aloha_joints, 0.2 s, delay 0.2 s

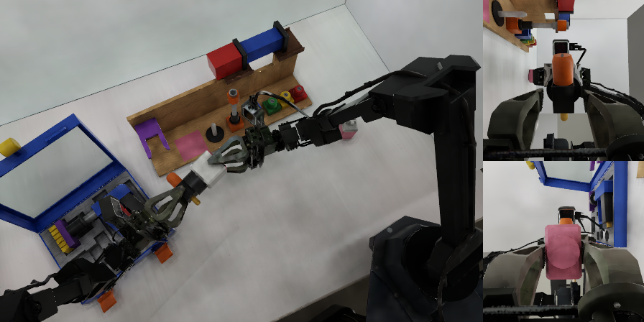R joints 4 40 29 -76 -84 111, 379 -46 150, 18 98 -1, -3 0 -100, 38. L joints -9 41 39 65 -89 -101, 356 42 146, 29 -96 5, 0 5 100, 49. Camera 153 15 763, 31 -17 -94, -51 -86 -1
[-0.151, 0.713, 0.674, 1.128, -1.551, -1.770, 0.72, 0.063, 0.690, 0.505, -1.332, -1.468, 1.930, 0.56]

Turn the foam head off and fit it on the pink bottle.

[-0.160, 0.715, 0.671, 1.126, -1.548, -1.780, 0.71, 0.063, 0.690, 0.505, -1.332, -1.468, 1.930, 0.00]
